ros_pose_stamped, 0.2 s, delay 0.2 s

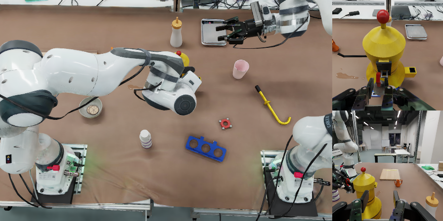R 506 -185 315, -7 98 -19, 100 7 0, 51. L 314 -6 210, 70 7 -71, 7 -100 -2, 22. Camera -285 17 1158, 44 2 -90, 3 -100 -1
right_pose: {position: {x: 0.5055, y: -0.1855, z: 0.3154}, orientation: {x: -0.525, y: -0.564, z: -0.432, w: 0.468}}
right_gripper: {position: 0.0513}
left_pose: {position: {x: 0.3144, y: -0.0061, z: 0.2096}, orientation: {x: -0.924, y: -0.028, z: -0.380, w: 0.025}}
left_gripper: {position: 0.0223}

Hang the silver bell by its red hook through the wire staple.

right_pose: {position: {x: 0.5055, y: -0.1855, z: 0.3152}, orientation: {x: -0.525, y: -0.564, z: -0.432, w: 0.468}}
right_gripper: {position: 0.0521}
left_pose: {position: {x: 0.3299, y: -0.0129, z: 0.1915}, orientation: {x: -0.923, y: -0.029, z: -0.384, w: 0.017}}
left_gripper: {position: 0.0001}
